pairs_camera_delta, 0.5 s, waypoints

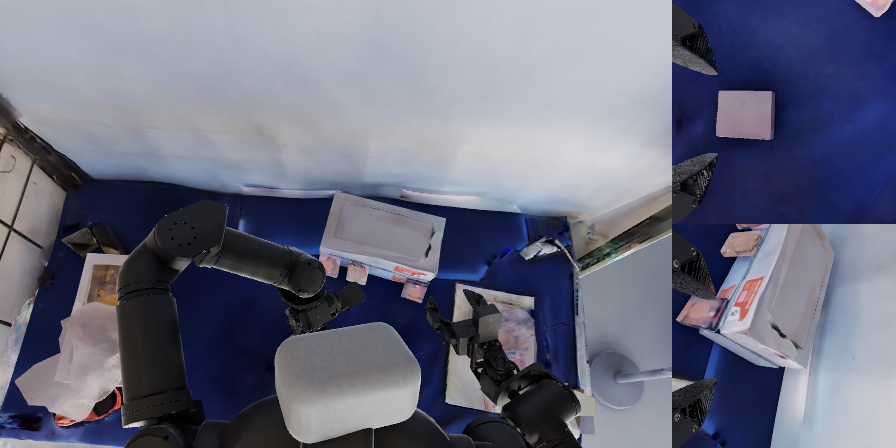R 263 165 1112, -18 -52 83, 98 -19 9, 78. L -84 283 1157, -16 45 88, 51 80 -31, 77. Camera 1240, 1 -38 -93

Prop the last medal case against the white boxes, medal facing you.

R: position x=+0 y=+0 z=+0 rotation rx=+0.1 ry=+0.0 rz=+0.1 grip=+1 | L: position x=-8 y=+21 z=+42 rotation rx=-0.5 ry=+0.5 rz=+1.4 grip=+1
